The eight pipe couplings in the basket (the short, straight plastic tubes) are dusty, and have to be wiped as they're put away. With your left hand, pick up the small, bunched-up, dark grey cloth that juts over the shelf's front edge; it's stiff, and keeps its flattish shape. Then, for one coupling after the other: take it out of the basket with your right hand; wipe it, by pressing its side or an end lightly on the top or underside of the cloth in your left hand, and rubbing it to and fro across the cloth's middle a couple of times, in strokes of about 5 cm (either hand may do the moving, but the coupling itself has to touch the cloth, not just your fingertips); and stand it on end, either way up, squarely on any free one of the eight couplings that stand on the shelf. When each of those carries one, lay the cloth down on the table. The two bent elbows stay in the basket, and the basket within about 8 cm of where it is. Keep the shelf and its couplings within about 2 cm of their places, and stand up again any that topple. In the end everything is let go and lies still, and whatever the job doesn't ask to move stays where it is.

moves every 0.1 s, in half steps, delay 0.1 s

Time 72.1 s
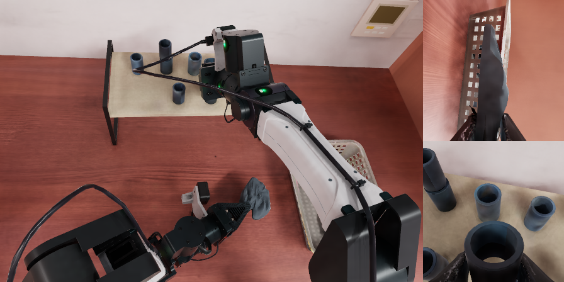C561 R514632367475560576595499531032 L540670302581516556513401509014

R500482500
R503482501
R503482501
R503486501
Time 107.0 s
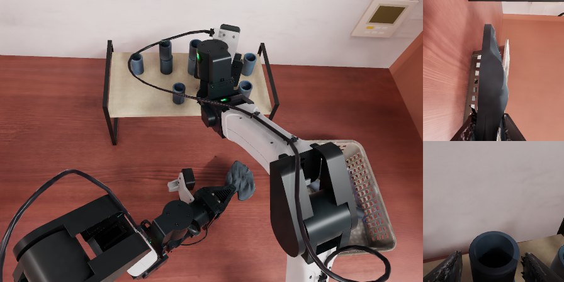C561 R522637389517528594598498482042 L532670313575516564512401510014

R494406477509502503500
R487408449503504501500
R503406427496508501507
R512404416495510504507
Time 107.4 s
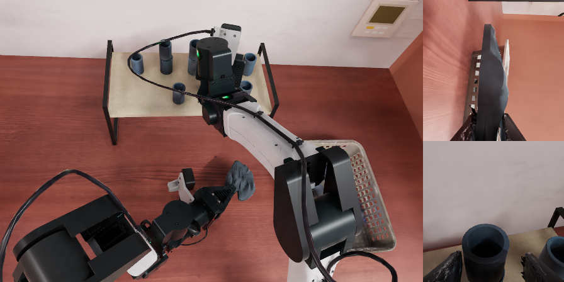C561 R523634384521534592598493481045 L532670313575516564512401510014

R518418427497512505500
R535440435497514505500
R549464437492514503500
R560474434488512502500
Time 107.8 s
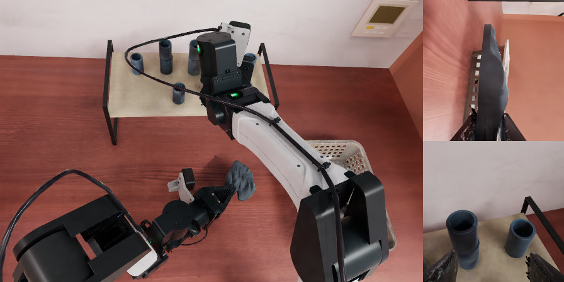C561 R527629375526541587597491476048 L532670313575516564512401510014

R547464451497510503500
R556460452498512507500
R562470446492514507500
R570476437487514506500
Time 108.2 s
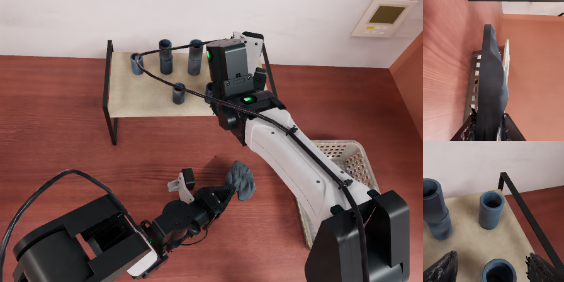C561 R536631365532551580595485471048 L532670313575516564512401510014

R549468456496510508500
R544472456497508509500
R548484448493510511500
R561490437487512513500
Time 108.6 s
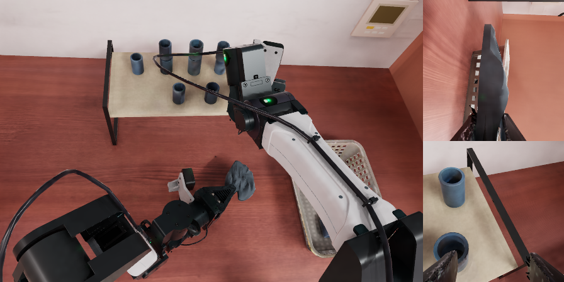C561 R545632357537559572593482467048 L532670313575516564512401510014

R544480456496508512500
R540482457496508514500
R544492449492510513500
R556500439488512515500
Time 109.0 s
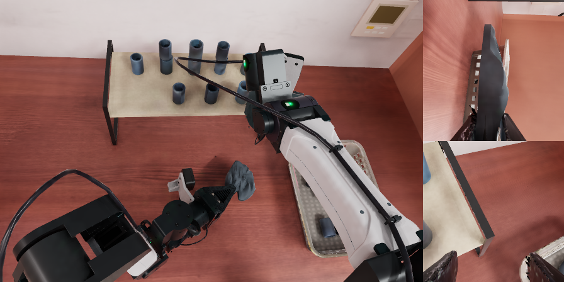C561 R553633350539565565591482462048 L532670313575516564512401510014

R540490457496510512500
R538492456494508515500
R542498448492510515500
R554506440489512516500
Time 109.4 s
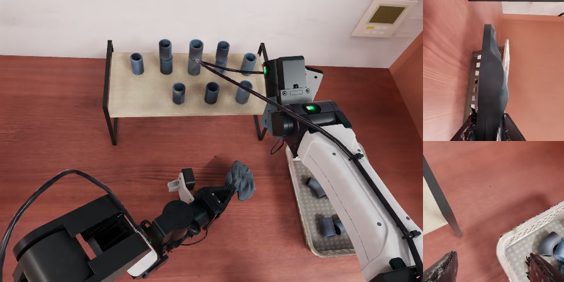C561 R563637341541574553588482457048 L532670313575516564512401510014

R536496456494508515500
R534498457495508516500
R538502449493510517500
R551508439490514520500
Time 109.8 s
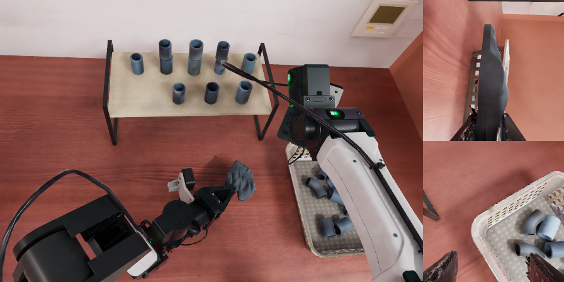C561 R570640335540580545586483453048 L532670313575516564512401510014

R534498457495510516500
R532500458496508518500
R535504453494508519500
R547510440492512520500
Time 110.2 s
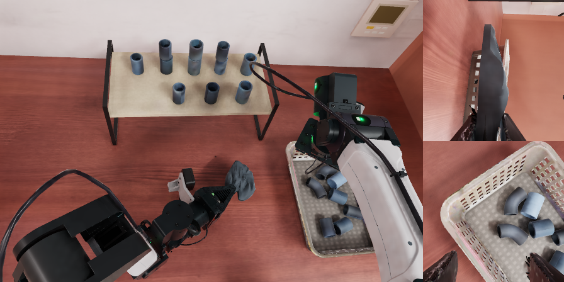C561 R580644325537587533582486445048 L532670313575516564512401510014

R530502458497506516500
R528502457496504518500
R533506453494506521500
R544510443492510522500
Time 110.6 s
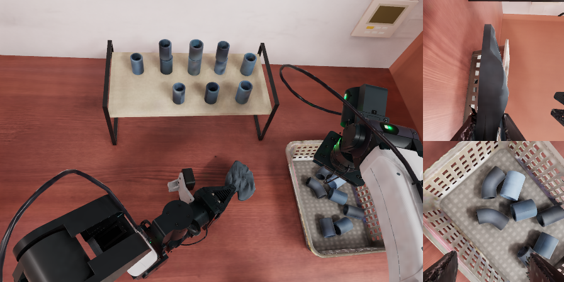C561 R587646319532591525578489439048 L532670313575516564512401510014

R527502460497504516500
R525504462497502518500
R532508456496504520500
R545514445495510523500
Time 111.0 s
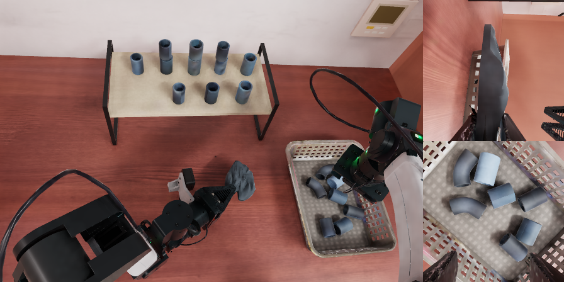C561 R596649309525596516572493431048 L532670313575516564512401510014

R524510465497502518500
R523516467496502520500
R523518467497502522500
R532518464496506520500
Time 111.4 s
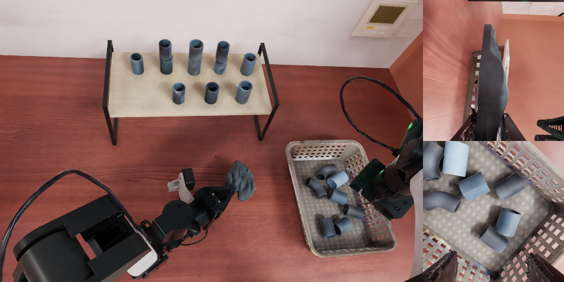C561 R604653301517598510567496426048 L532670313575516564512401510014

R527510472499504517500
R515502489502498512500
R505504503504494507500
R499506511506492504500
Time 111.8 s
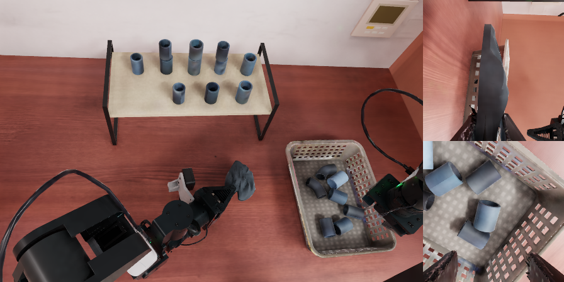C561 R607656296510599506563498423048 L532670313575516564512401510014

R497510509506494504500
R498514507505496503500
R495516504503496503500
R494516502501496504500
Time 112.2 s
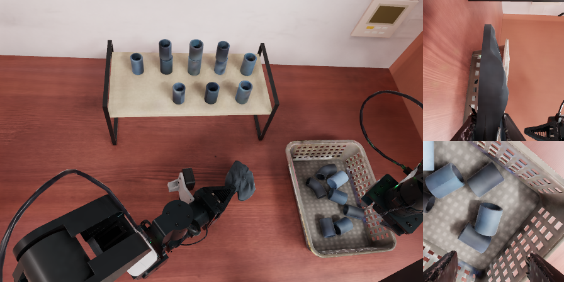C561 R608658297510599506564499423048 L532670313575516564512401510014

R495516504501496504500
R497516503501496504500
R497510503503496503500
R495504504503496503500
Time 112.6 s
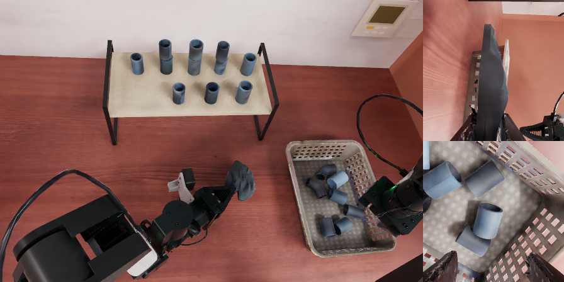C561 R608661297509599505564499423048 L532670313575516564512401510014

R495500504505496503500
R497498503505496503500
R497498503505496503500
R497498503503496503500
R495498504
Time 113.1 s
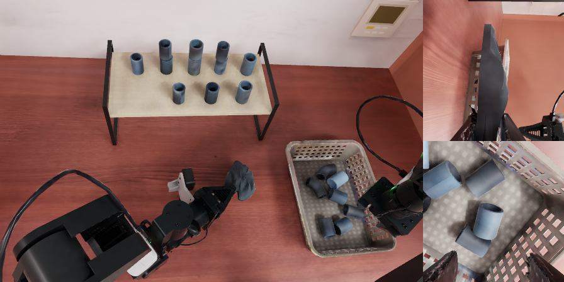C561 R607661297508600506565500424048 L532670313575516564512401510014

R497498503
hold
hold
hold
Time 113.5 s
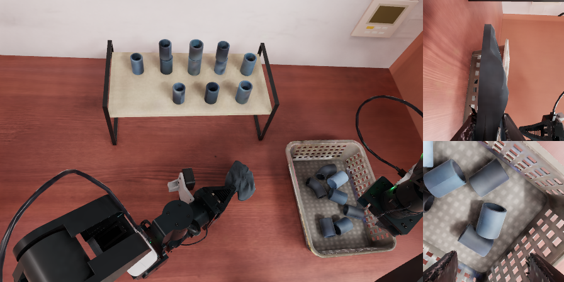C561 R607661298507600507566501424048 L532670313575516564512401510014

hold
R497520499499506503500
R493542498496512508500
R488568496494520513500
R485582494491526516500
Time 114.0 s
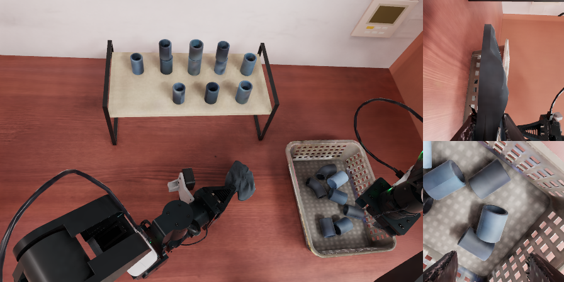C561 R607665298506600507564501423048 L532670313575516564512401510014

R485570492492524515500
R490560495494524508500
R493550498495522504500
R494548496495520504500
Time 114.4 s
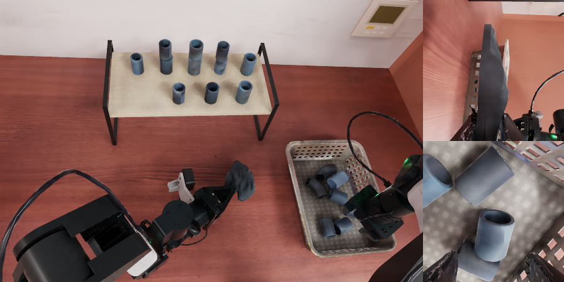C561 R606676297501600503556502417048 L532670313575516564512401510014

R494538494495516504500
R494532496496514501500
R496528499496512499500
R495526497496512499500
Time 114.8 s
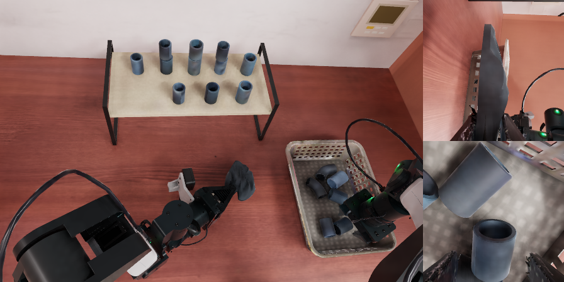C561 R605681297500600503551502414048 L532670313575516564512401510014

R495526497496510499500
R497524497495510497500
R497524497495508497500
R496524495495508497500
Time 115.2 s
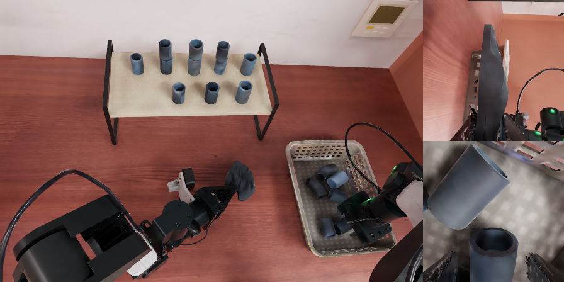C561 R605684297500600503547503412048 L532670313575516564512401510014

R496518495493506498500
R496512495493504498500
R497508497495504497500
R497506497495502497500
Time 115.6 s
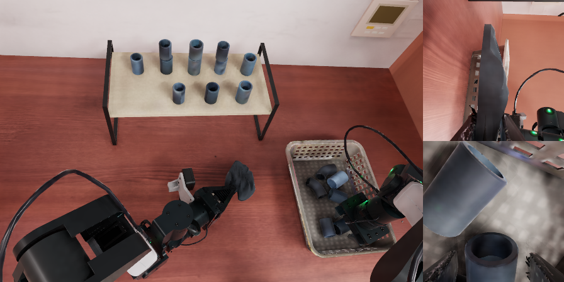C561 R605686297500600503545502411048 L532670313575516564512401510014

R497506497495502497500
R497506499495502497500
R497506499
R497504499
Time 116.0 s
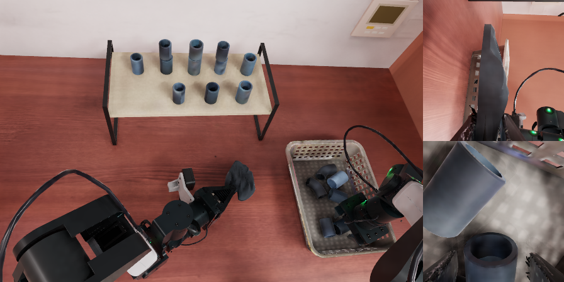C561 R605687297501600501544501410048 L532670313575516564512401510014

hold
hold
hold
hold
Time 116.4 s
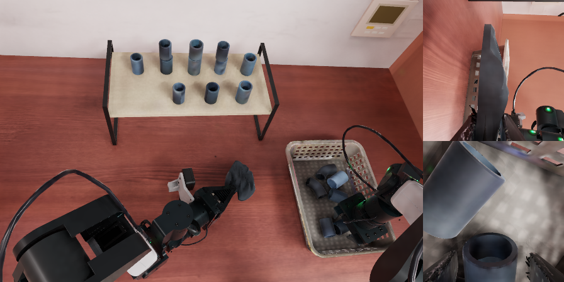C561 R605687297502600501544500410048 L532670313575516564512401510014

R500502500500500500460
R500502500500500500460
R500500500500500500469
R500500500500500500469
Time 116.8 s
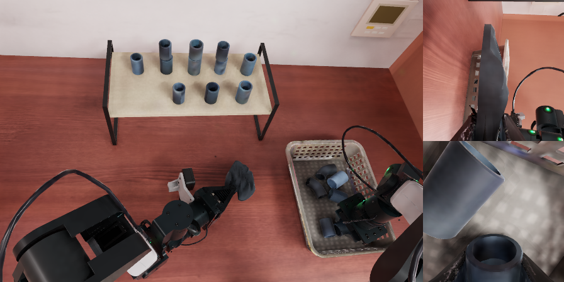C561 R605687296501600500544500410032 L532670313575516564512401510014

R501498502500500500469
R505468509503498497490
R512438517507498496490
R508400523511494494490
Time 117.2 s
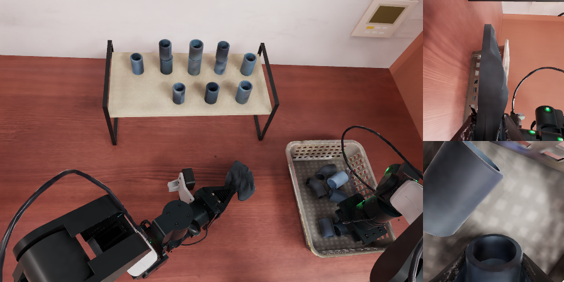C561 R604687296500600498544499410032 L532670313575516564512401510014

R506370532516488492490
R481368538518480496490
R460380543515472501490
R438418542511472503490
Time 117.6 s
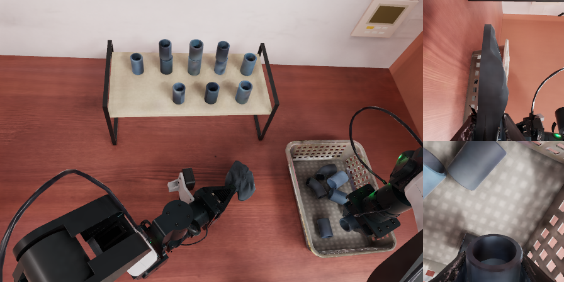C561 R600670297499600497550498414032 L532670313575516564512401510014

R430444542512476504490
R424460538510480505490
R423466534508484506490
R421470535510488505490
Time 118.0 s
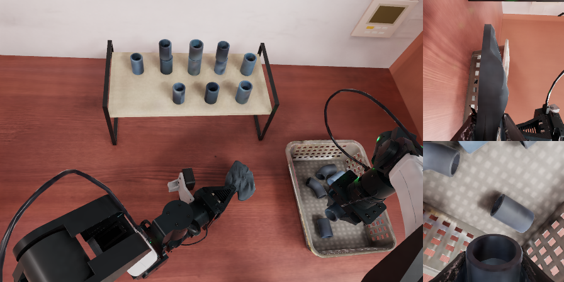C561 R589666301497600496562499421032 L532670313576516564512401510014

R417470536508490506490
R441472526508496506490
R441474526508496506490
R436474530506494506490
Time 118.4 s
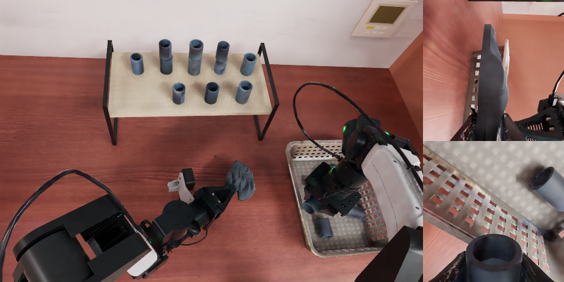C561 R577666304495600494568499427032 L532670313576516564512401510014

R418476534504490507490
R442478530506494506490
R442482528504496507490
R434482528503494508490
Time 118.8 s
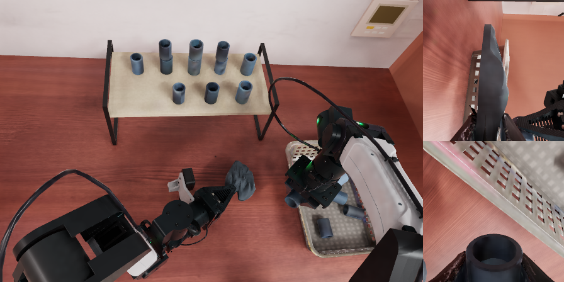C561 R566665307494600494573500432032 L532670313576516564512401510014

R417480534501490508490
R440482528503496508490
R446488527503498508490
R449492523502498506490
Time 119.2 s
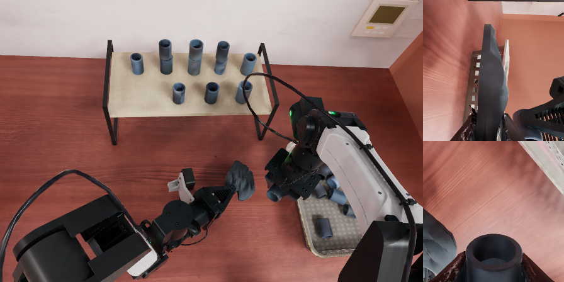C561 R556664310493599492577500436032 L532670313576516564512401510014

R445494525503496508490
R453494522503498508490
R465498522504500507490
R473502520504502505490
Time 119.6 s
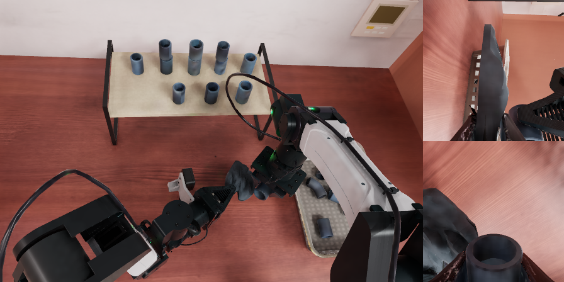C561 R548666311493599489579499439032 L532670313576516564512401510014

R477504518504502505490
R479504513504502505490
R480504511504502505490
R482506508502502506490
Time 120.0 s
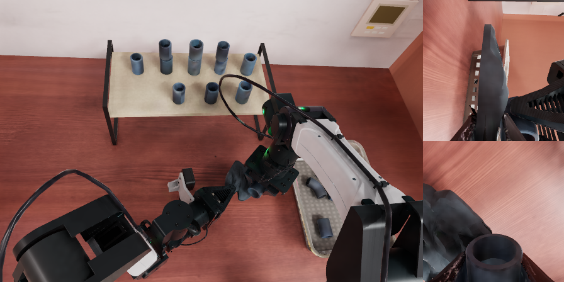C561 R546668313493599491579500439032 L532670313576516564512401510014

R482510504
R485510501
R487506498
R489504497
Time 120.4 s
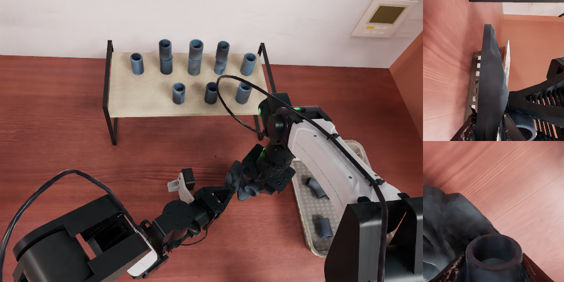C561 R545669314493599492579501439032 L532670313575516564513401511014

R489504497
R491504497
R491504497
R491502497
R491502497
R491502497
R491502497
R492502496
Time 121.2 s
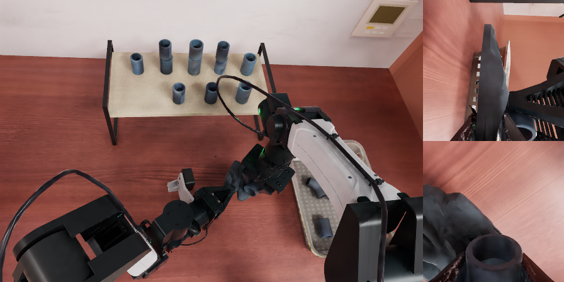C561 R544669314492599492579501438032 L532671313575517564513401511014

R492502496
R495502497
R497502497
hold
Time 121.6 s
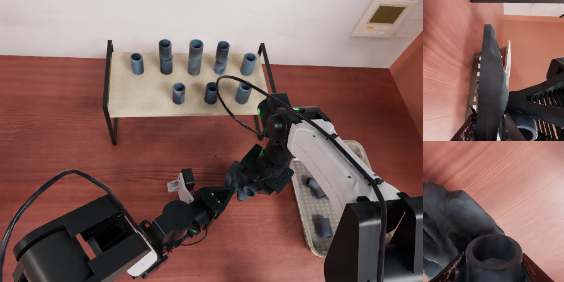C561 R544669314491599492579502438032 L531671313575517564513401511014

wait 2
L522496478501506497490
L541494453501514497490
L540496455501514497490
L553494436501522497490
R498496507 L562492420501528496490
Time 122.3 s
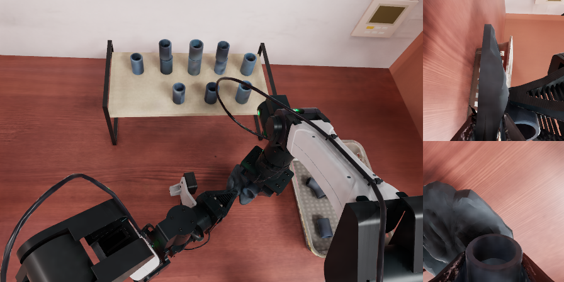C561 R544669313491599490579501438032 L534671310575518564514402511014

R498496507 L563490418501528496490
R499496509 L550490435501524496490
R502496512 L534490457501518496490
R504498511 L508490493501508496490
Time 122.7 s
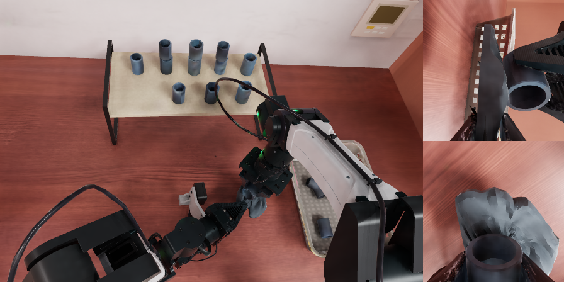C561 R543669312490599489579501438032 L539672303579518559514402510014

R506496513 L491490522501502496490
R506496511506500498490 L474490542501496497490
R508496510 L462490557501490497490
R511496503 L449490570503484497490
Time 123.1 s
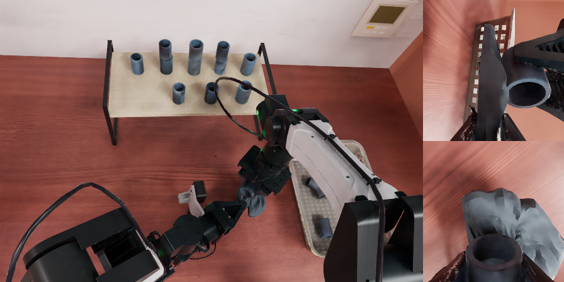C561 R541670314487599492579506438032 L537671305580518558514402511014

R513496500500500494490 L439490582503476497490
R514498497499500492490 L444492573504476499490
R515500495499500492490 L456492559504478499490
R515500493497500492490 L487492519504488499490
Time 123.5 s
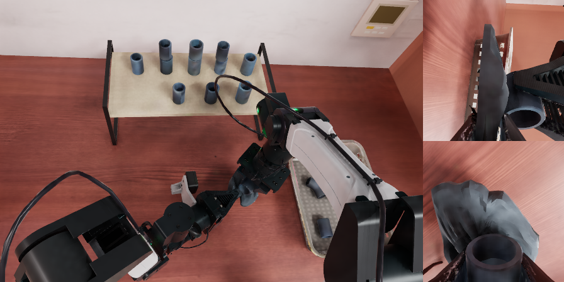C561 R541669315486599493579507438032 L533671311578517560513401512014

R515500493497500492490 L510492492504496499490
R515500495497500492490 L527494472502502499490
R511500501 L534494461502506499490
R504500507 L543494446502512499490
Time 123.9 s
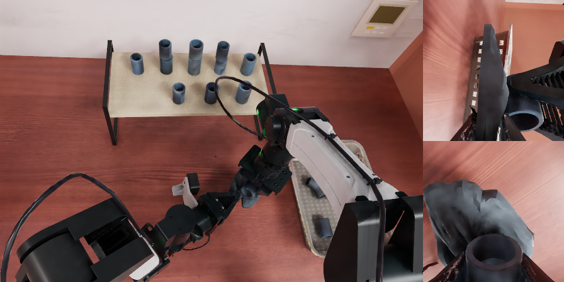C561 R543669312491599489579501439032 L535671308578517560513401511014

R499500509 L551494432502518499490
R495500510 L544492441501518497490
R492500509504500505490 L531492460501514497490
R492498507504500507490 L503492501501502497490
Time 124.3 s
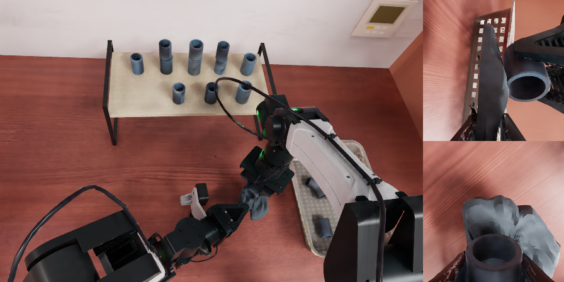C561 R544669313493599490579500439032 L540671302581517556514401510014

R493498504502500506490 L483492531501494497490
R493498498 L466492551501488497490
R493498498 L454494566502484499490
R498498494 L441494581502478499490
